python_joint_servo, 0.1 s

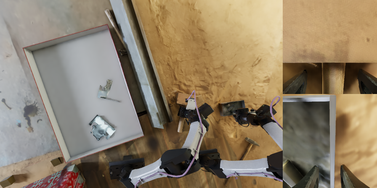R joints -52 131 70 -26 3 35, 229 -534 27, 0 -7 -100, -100 -5 1, 26. L joints -56 153 112 -44 -2 -40, 288 -181 17, 8 -6 -100, -27 -96 4, 62. Camera 475 166 904, -6 -7 -100, -9 -99 8
right.servo_j([-0.905, 2.288, 1.226, -0.452, 0.049, 0.613])
right.gripper.move(0.026)
left.servo_j([-0.971, 2.673, 1.958, -0.761, -0.027, -0.694])
left.gripper.move(0.062)

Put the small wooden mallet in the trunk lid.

right.servo_j([-0.903, 2.286, 1.205, -0.446, 0.048, 0.614])
left.servo_j([-0.974, 2.672, 1.954, -0.745, -0.038, -0.696])
